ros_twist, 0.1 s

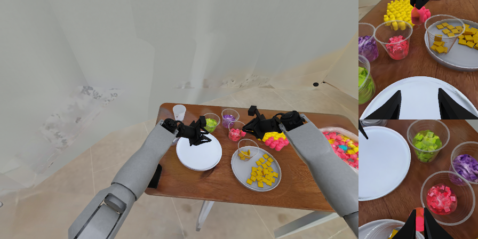R 671 -269 154, 41 56 -72, 80 -60 -1, 9. L 652 -93 125, 8 -89 -45, -100 -9 0, 44. Base. Camera 157 58 819, 66 -2 -75, -2 -100 0

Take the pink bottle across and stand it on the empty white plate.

right_twist: {linear: {x: -0.012, y: 0.149, z: 0.023}, angular: {x: 0.01, y: -0.10, z: 0.10}}
right_gripper: {position: 0.003}
left_twist: {linear: {x: 0.000, y: 0.000, z: 0.000}, angular: {x: 0.00, y: 0.00, z: 0.00}}
left_gripper: {position: 0.044}
cmd_vel: {linear: {x: 0.000, y: 0.000}, angular: {z: 0.00}}
